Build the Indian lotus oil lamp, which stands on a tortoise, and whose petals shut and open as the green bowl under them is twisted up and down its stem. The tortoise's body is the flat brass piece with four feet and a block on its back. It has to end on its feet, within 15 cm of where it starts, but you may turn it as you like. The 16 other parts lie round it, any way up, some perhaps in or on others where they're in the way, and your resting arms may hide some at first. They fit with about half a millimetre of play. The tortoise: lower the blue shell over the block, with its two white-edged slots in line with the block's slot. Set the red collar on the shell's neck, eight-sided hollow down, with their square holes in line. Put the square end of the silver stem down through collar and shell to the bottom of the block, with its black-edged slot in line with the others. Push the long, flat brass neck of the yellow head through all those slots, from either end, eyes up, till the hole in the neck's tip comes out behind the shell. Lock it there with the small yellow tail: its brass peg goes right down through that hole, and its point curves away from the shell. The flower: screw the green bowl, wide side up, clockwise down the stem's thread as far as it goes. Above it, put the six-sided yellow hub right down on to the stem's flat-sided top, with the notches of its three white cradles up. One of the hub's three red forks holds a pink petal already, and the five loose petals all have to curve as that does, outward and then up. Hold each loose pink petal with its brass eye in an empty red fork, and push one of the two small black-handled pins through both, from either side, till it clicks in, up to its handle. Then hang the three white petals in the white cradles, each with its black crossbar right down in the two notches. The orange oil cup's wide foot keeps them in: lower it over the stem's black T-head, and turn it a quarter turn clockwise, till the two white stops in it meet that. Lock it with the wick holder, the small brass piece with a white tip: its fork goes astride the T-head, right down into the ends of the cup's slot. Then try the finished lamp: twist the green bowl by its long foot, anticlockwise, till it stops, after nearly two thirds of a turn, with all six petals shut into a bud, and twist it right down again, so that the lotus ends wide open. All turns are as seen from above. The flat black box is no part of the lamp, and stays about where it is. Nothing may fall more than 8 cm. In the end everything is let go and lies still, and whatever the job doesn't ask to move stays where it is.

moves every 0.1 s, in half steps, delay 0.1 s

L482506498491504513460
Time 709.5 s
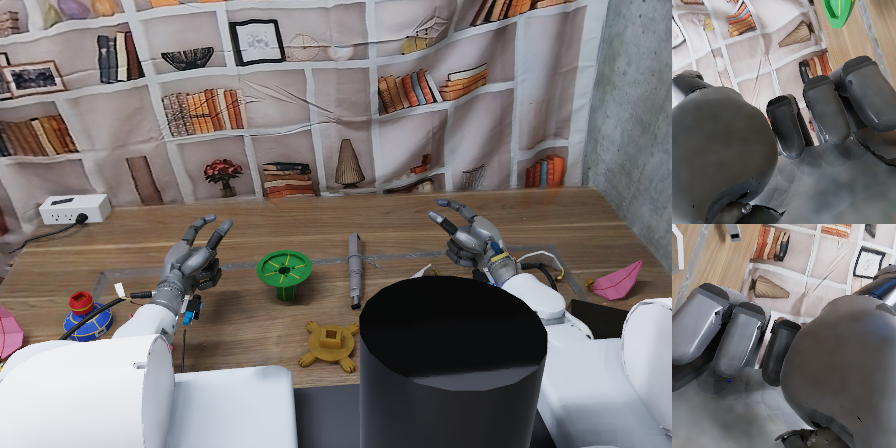C536 R551658475408484537471462412096e602640336 L450658464580477555460547578097e424639318

L464510496481506526460
L454504495480506534483
L460498496480508534500
L466506495480508534500
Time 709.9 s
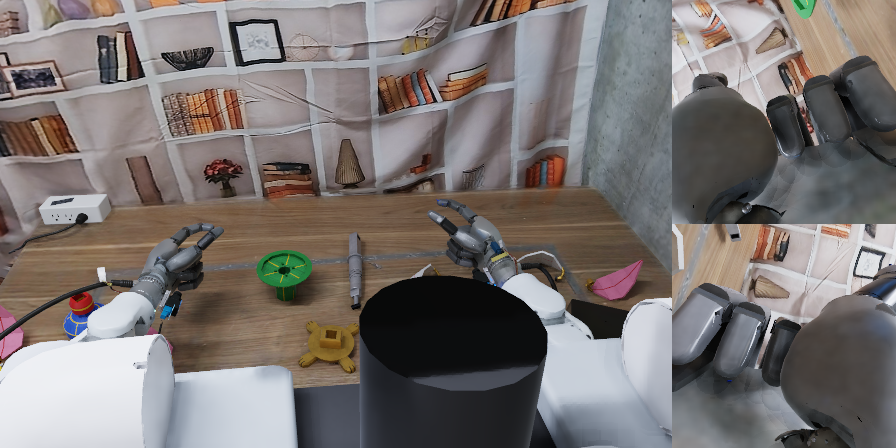C536 R551658475408484537471462412096e602640336 L444661463585499553454549574054e415634317

L466506495480508534500
L466506497481508532500
L466506497481508532500
L464506498480508534500
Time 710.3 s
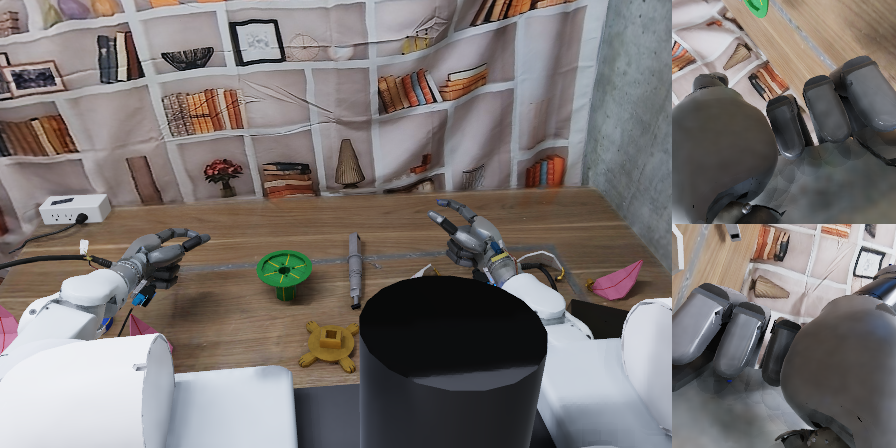C536 R551658475408484537471462412096e602640336 L436664462584527547446549569053e406624317

L464504498480508534500
L464502498479508532500
L466502499479508532500
L464502500480508534500
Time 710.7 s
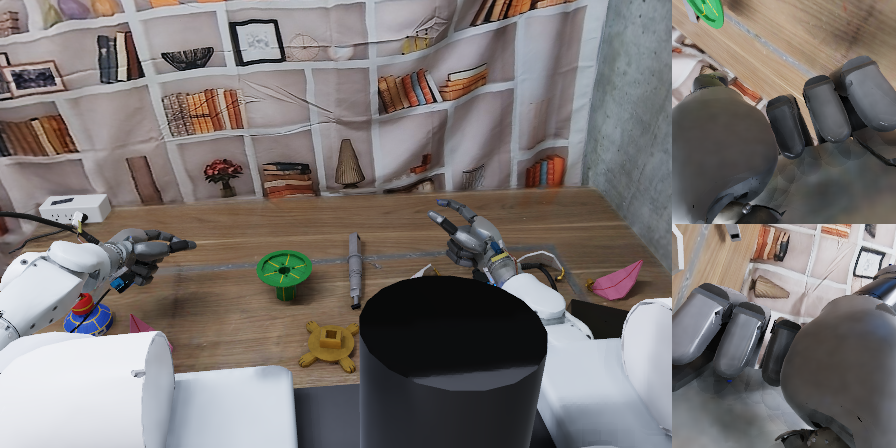C536 R551658475408484537471462412096e602640336 L428667460577553536439546565053e400615322

L466502501481508532500
L466504501481508532500
L466502501481508532500
L468504501479508532500
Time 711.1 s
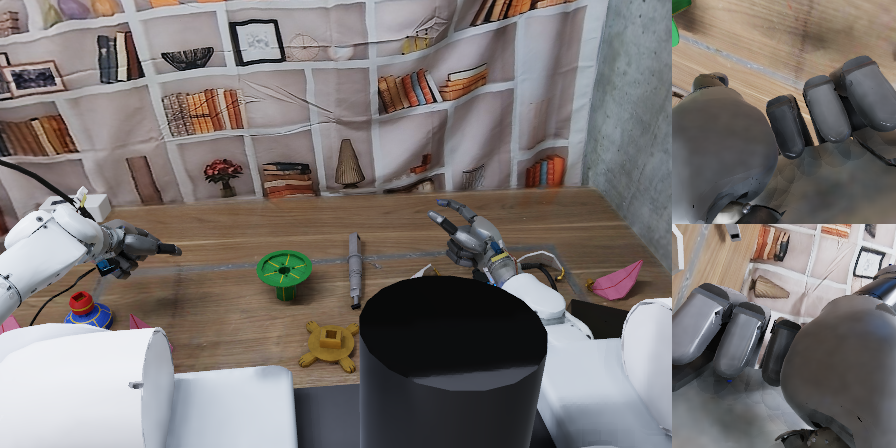C536 R551658475408484537471462412096e602640336 L421670459563574522432540562053e399608329

L470504503479508532500
L470504503481508532500
L472506503481508532500
L468508501479508532500
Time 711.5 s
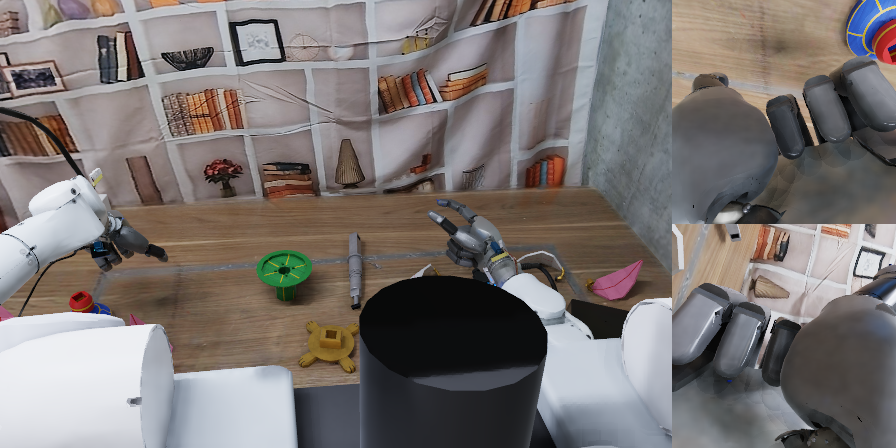C536 R551658475408484537471462412096e602640336 L413672458544590506427532560053e400602338

L470508501479508532500
L468506501479508532500
L468508499479508532500
L466510499479506532500
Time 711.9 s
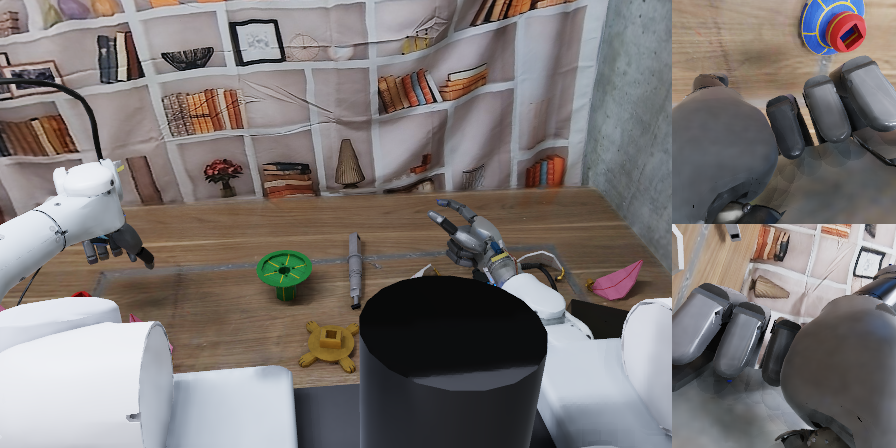C536 R551658475408484537471462412096e602640336 L406674458522597489424524560053e404598348

L466510499479506532500
L466510499479508532500
L464510498479508532500
L464512498479508532500
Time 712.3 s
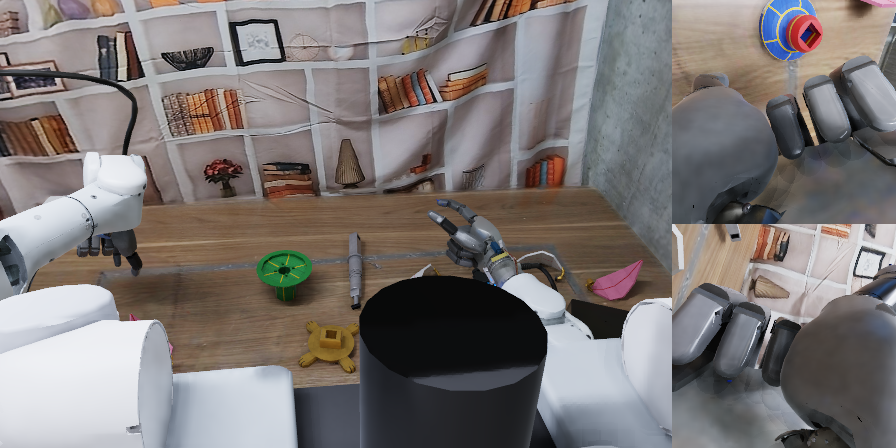C536 R551658475408484537471462412096e602640336 L398676457499596474422515561053e410595357

L464512498478508534500
L466510497479506532500
L470508497483506526500
L474506497486504521500
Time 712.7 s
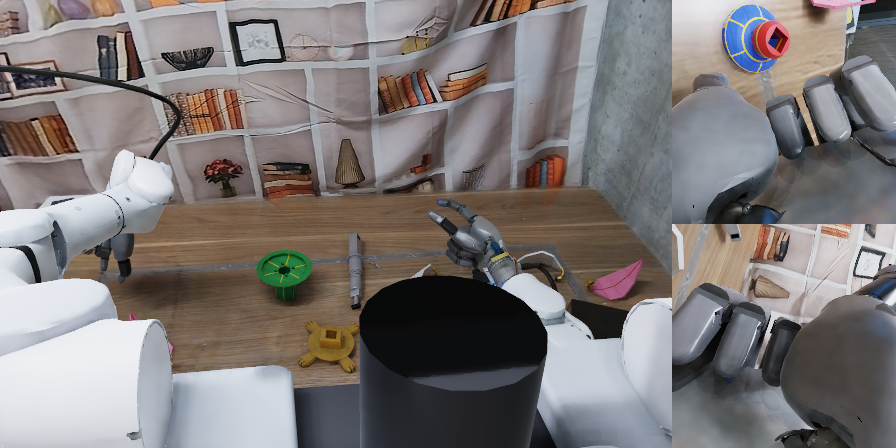C536 R551658475408484537471462412096e602640336 L392679456476589461423507563053e419595364

L484504496493502511500
L490504499495502510500
L486504499493502511500
L488506499491504513500
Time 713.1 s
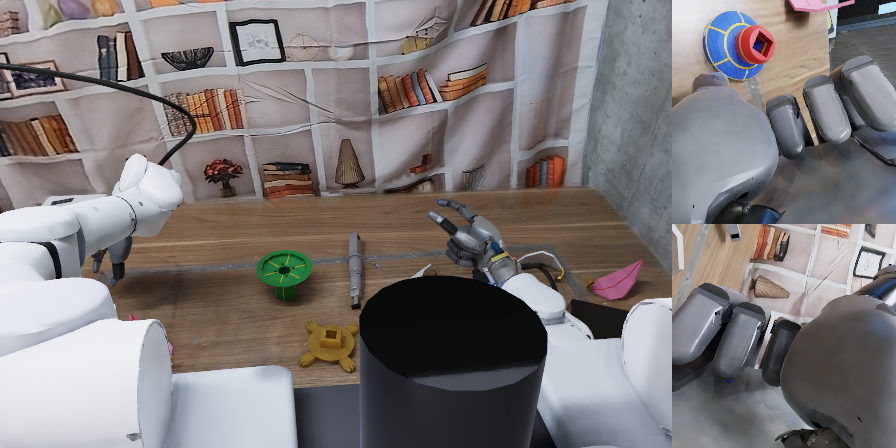C536 R551658475408484537471462412096e602640336 L388680456467584456423504564053e424596367

L488504499491504513500
L486504497493502511500
L488504497495502510500
L494502497495500506500
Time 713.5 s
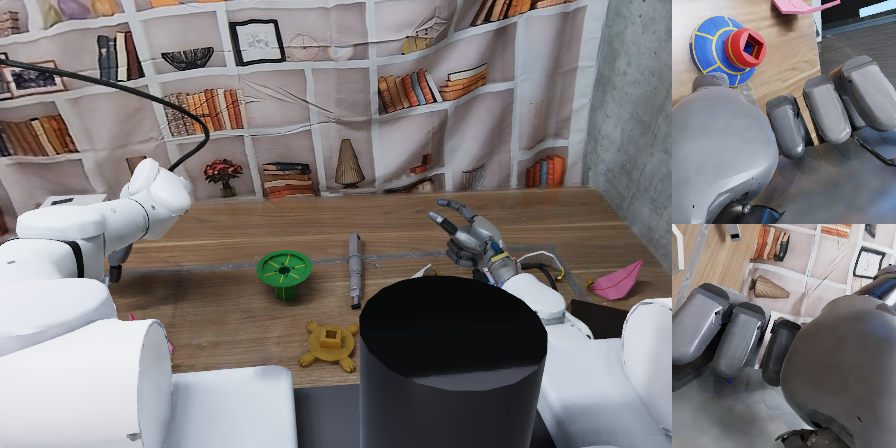C536 R551658475408484537471462412096e602640336 L385680455460578452425501566053e429597370

hold
hold
hold
hold
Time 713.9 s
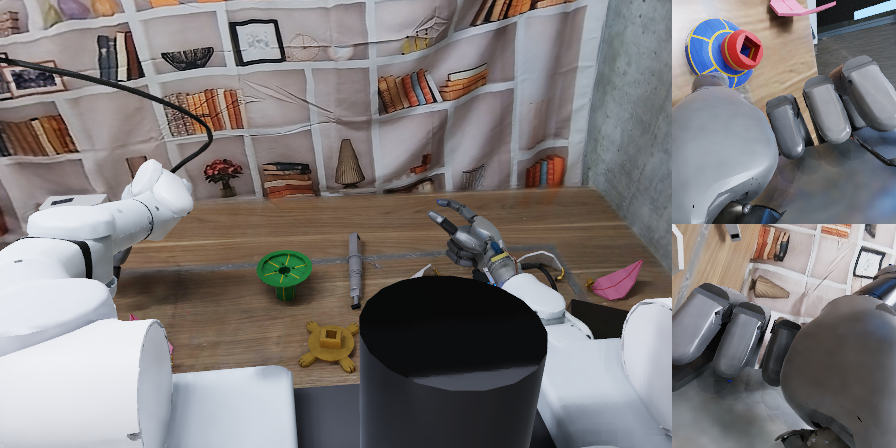C536 R551658475408484537471462412096e602640336 L385680455458577451425501566053e431597370

hold
L498504496
L495508491
L493510487
L491510487
L491508489
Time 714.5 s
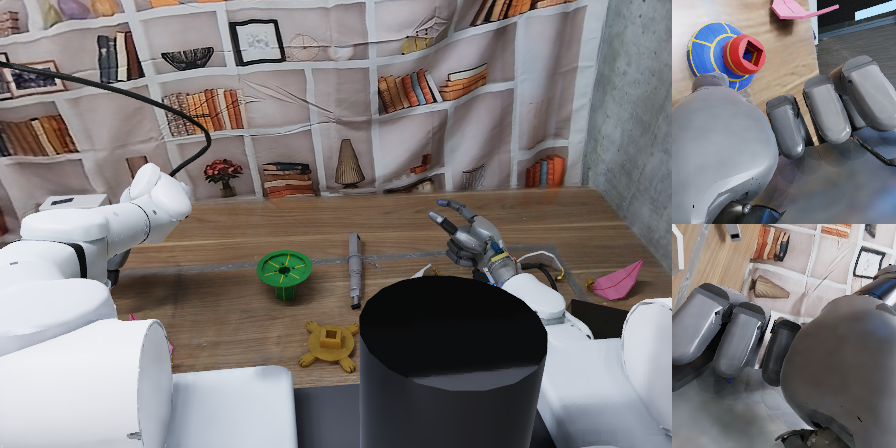C536 R551658475408484537471462412096e602640336 L384682454459577451425501566053e429598369

L491508489500498500500
L491508487
L493510487
L491510487
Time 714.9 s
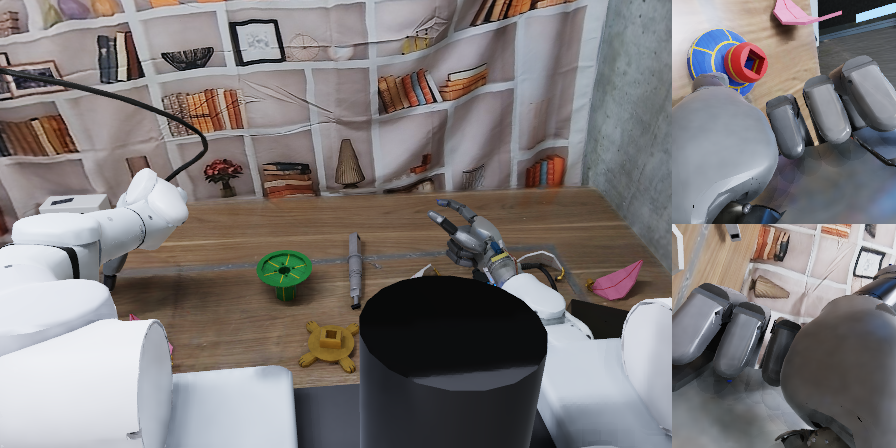C536 R551658475408484537471462412096e602640336 L383683451459577451424501565053e427598368

L491508487
L495506491502498500500
L495506491
L495508491
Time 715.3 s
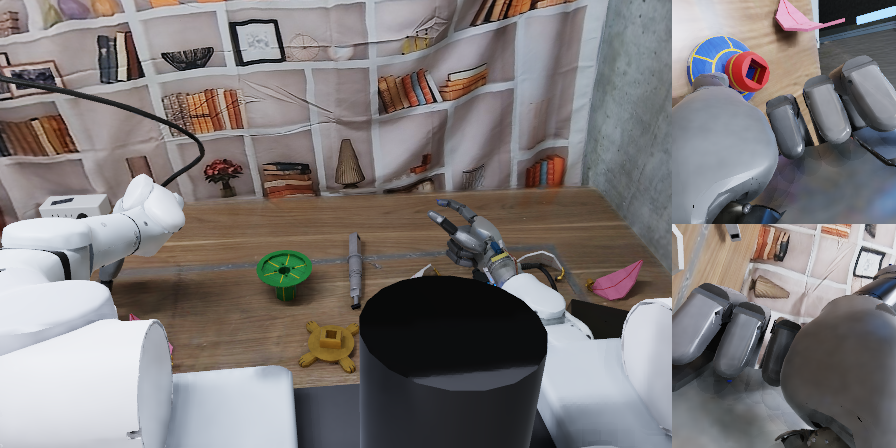C536 R551658475408484537471462412096e602640336 L382685449459577451424501565053e425599367

L493510489
L493510489
L495510489500498502500e498498500
L495508491e500498502
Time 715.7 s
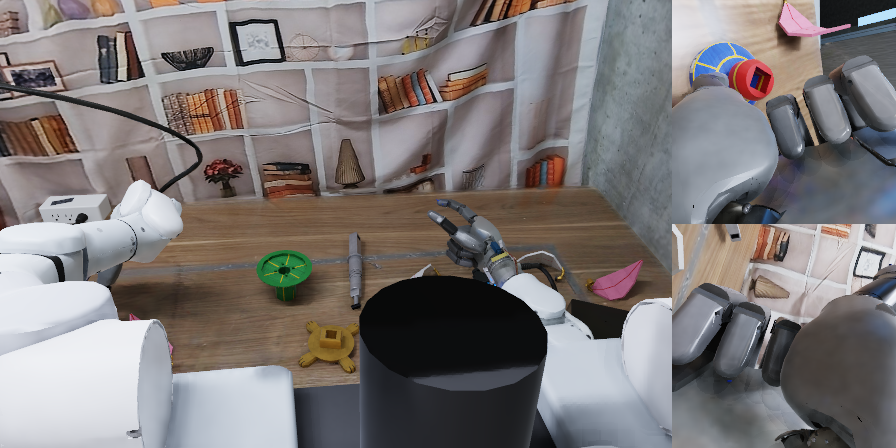C536 R551658475408484537471462412096e602640336 L381687447460577450423501564053e424599366

L494506495
L492506495
L493510493
L491512491
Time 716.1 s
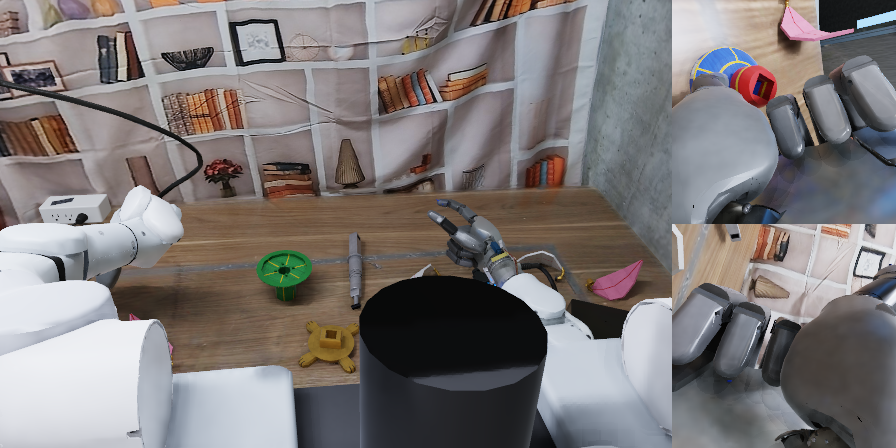C536 R551658475408484537471462412096e602640336 L381688446459577450423500564053e424600365

L493512491
L493512491
L495510493
L494510495
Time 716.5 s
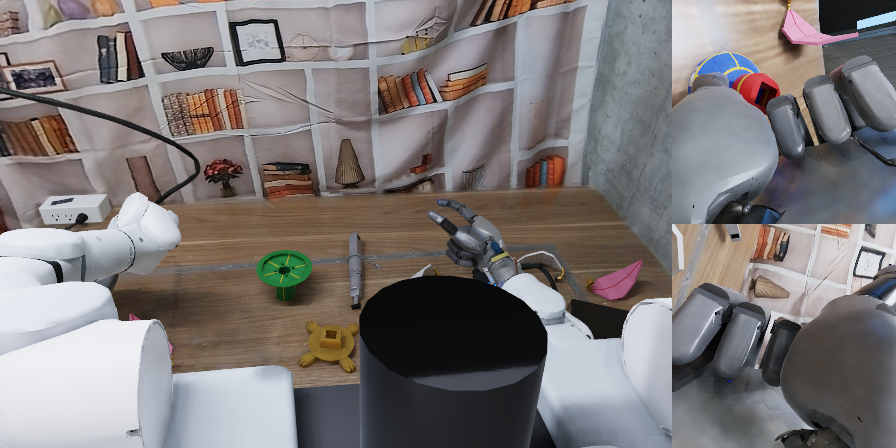C536 R551658475408484537471462412096e602640336 L379690444459577450423500564053e423601365

L498508498
L504508500
L506506503
L504506502
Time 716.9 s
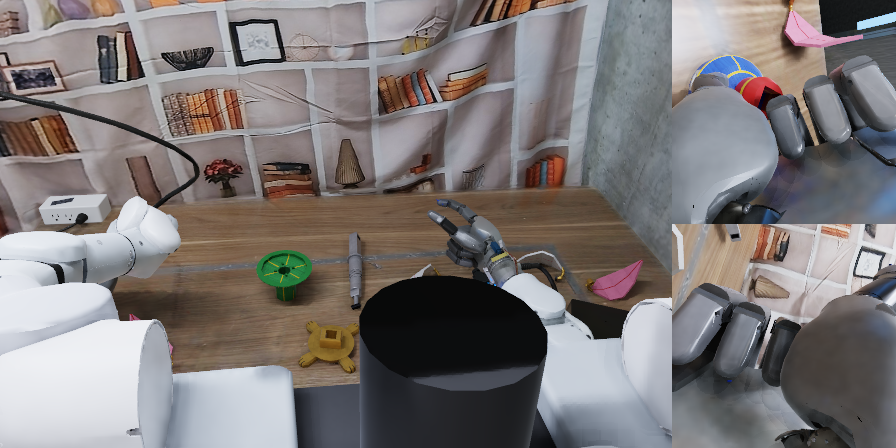C536 R551658475408484537471462412096e602640336 L379692444459576450423500564053e423601364

L500500500
hold
hold
hold
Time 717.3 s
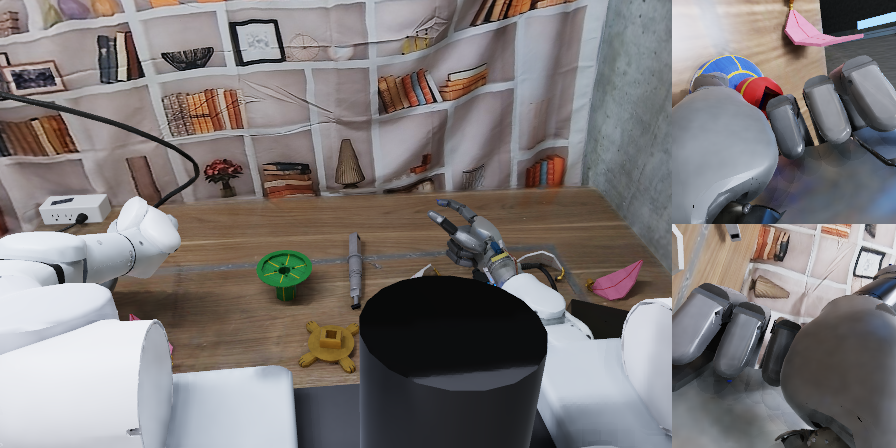C536 R551658475408484537471462412096e602640336 L379692444459577450423500564053e423601364

hold
L500500500500500500460
L500500500500500500460
L500502500500500500474
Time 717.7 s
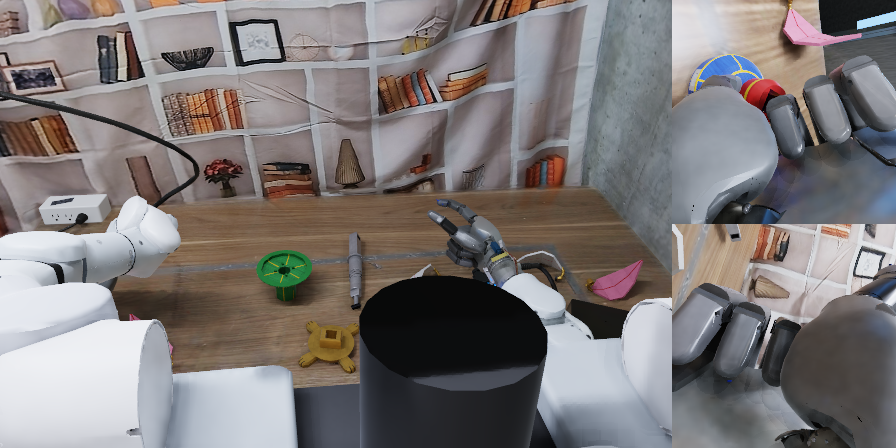C536 R551658475408484537471462412096e602640336 L379691444459577451423500564029e423601364

L502502498500500500475
L502502498498500500476
L502504498498500500476
L502502498
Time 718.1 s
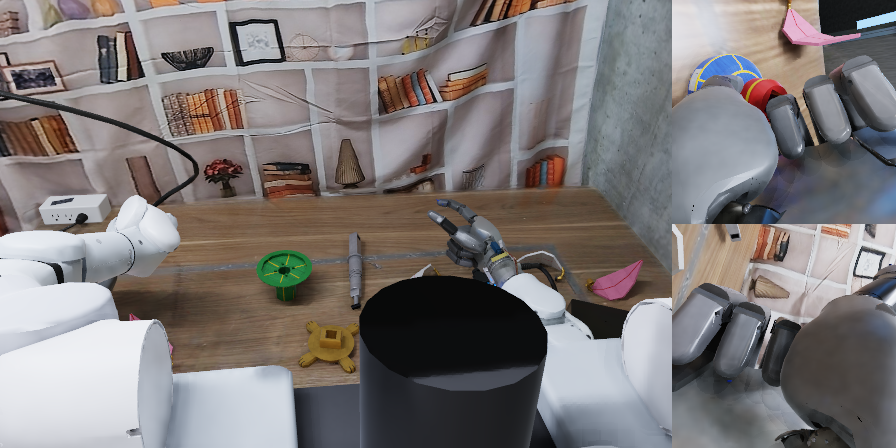C536 R551658475408484537471462412096e602640336 L379691444459577451423500564028e423601364

L502502498
L502504498
L500502498
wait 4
L498496498
L494490497
L494480497
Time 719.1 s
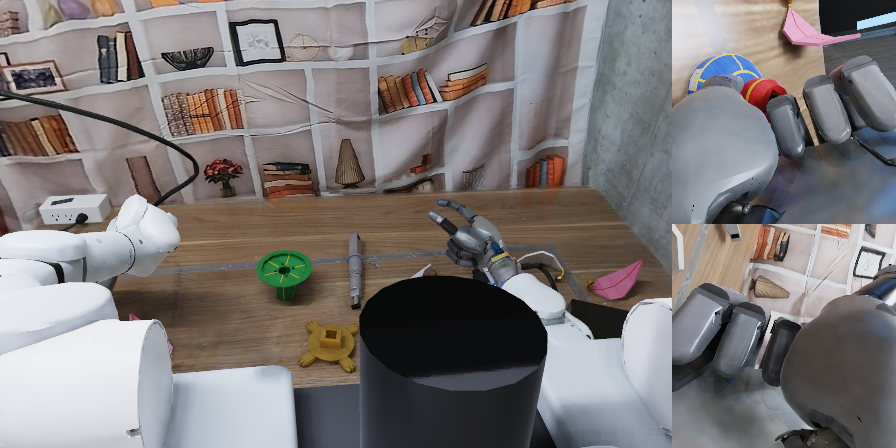C536 R551658475408484537471462412096e602640336 L379691444459577450423500564028e423601364

L494470501
L497460508
L501456512
L499468512
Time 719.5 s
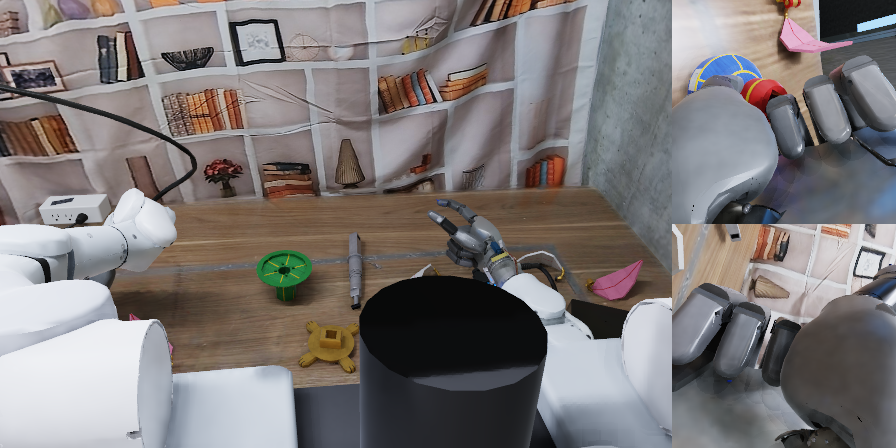C536 R551658475408484537471462412096e602640336 L379687443460576449423502563028e420598364

L495482512
L493488507
L493490505
L493490507
L491490507
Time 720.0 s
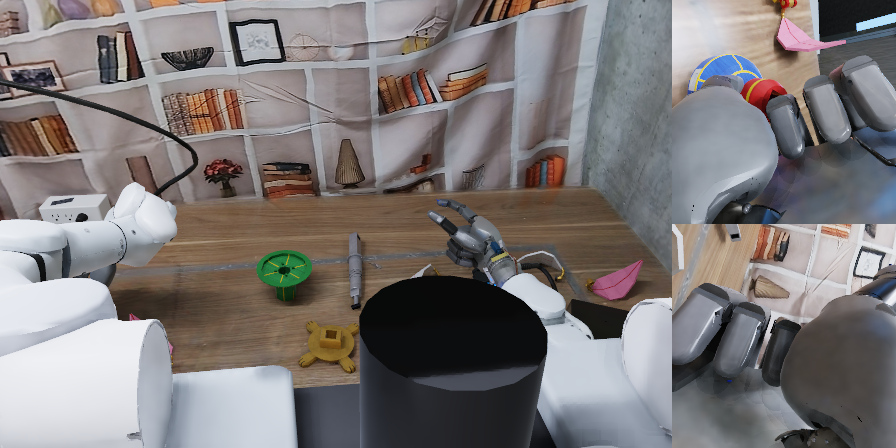C536 R551658475408484537471462412096e602640336 L380685443460576449423502564028e419597364

L495492506
L498494504
L498496502
hold
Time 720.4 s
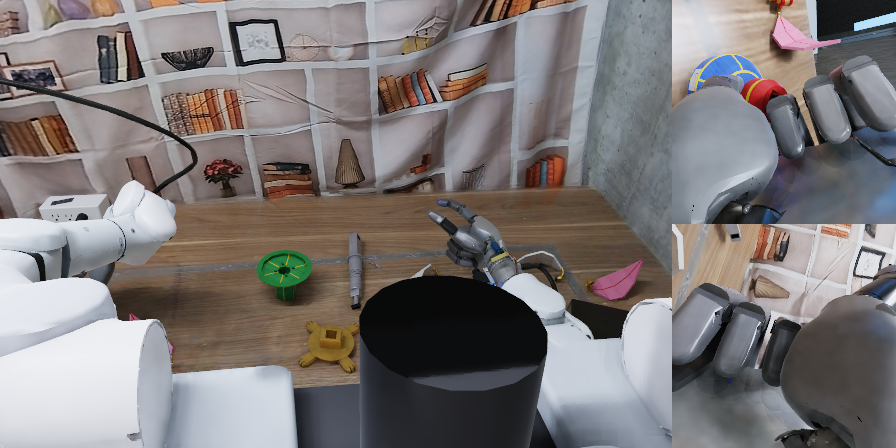C536 R551658475408484537471462412096e602640336 L379684444459576450423501564028e418597363

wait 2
L507494507502516500490
L515488514502532502490
L521486512500538502490
L527484513500540500490
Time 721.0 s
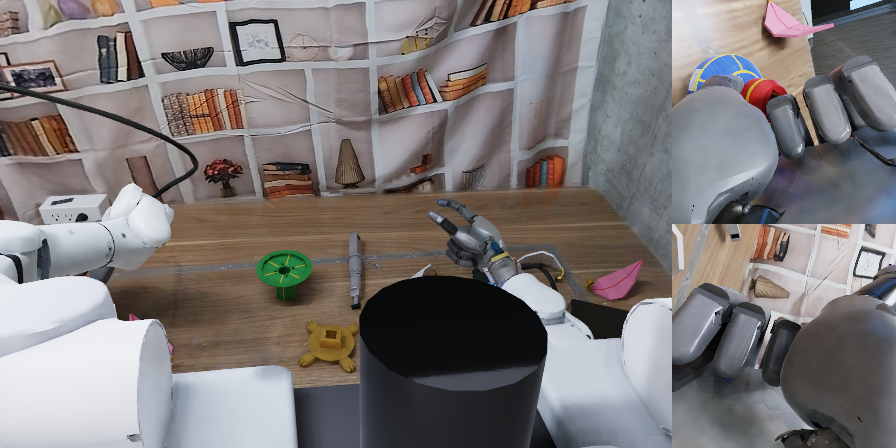C536 R551658475408484537471462412096e602640336 L380682446452576457433499574028e413594360

L529480515502540500490
L528478517502538502490
L534478518502538502490
L539478516502538500490
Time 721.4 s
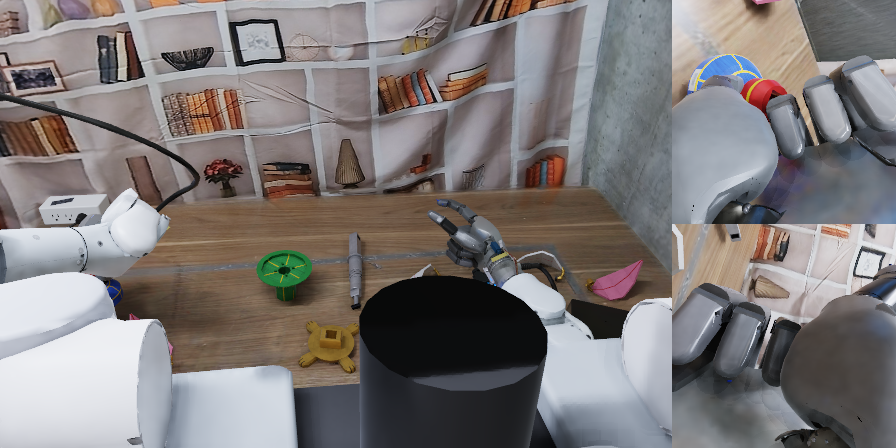C536 R551658475408484537471462412096e602640336 L386678450441576474456497590028e405590353

L541476514504538500490
L541476514504538502490
L545480511504538502490
L547482509504538500490
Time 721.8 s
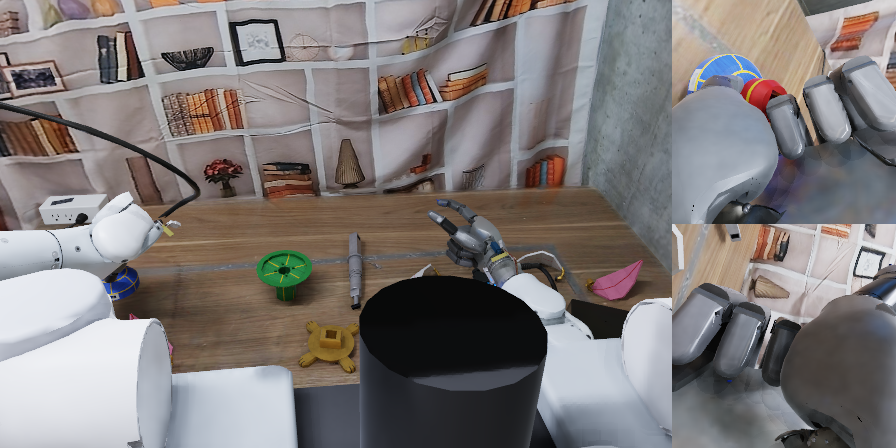C536 R551658475408484537471462412096e602640336 L394673454435576494482493598028e399586346

L552484503504538500490
L554486501504538500490
L559490496504538500490
L559492492504538500490
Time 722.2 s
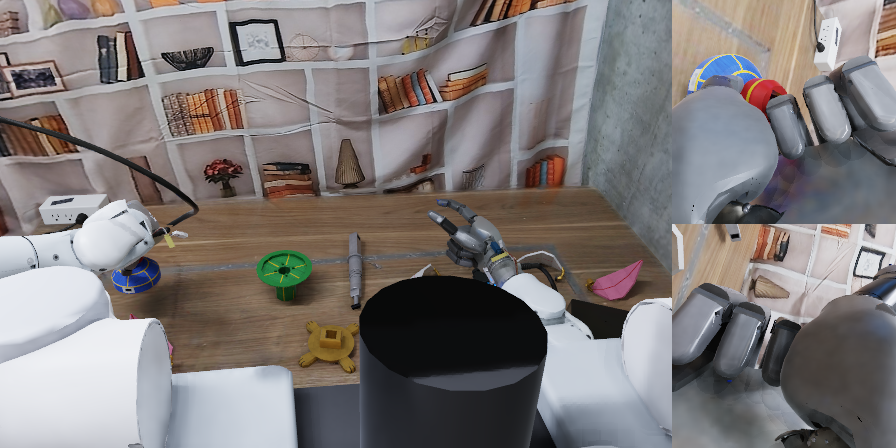C536 R551658475408484537471462412096e602640336 L405670455435575515511490599028e395584340

L564498486502538498490
L566500485500538498490
L568502483500536500490
L568502481500536500490
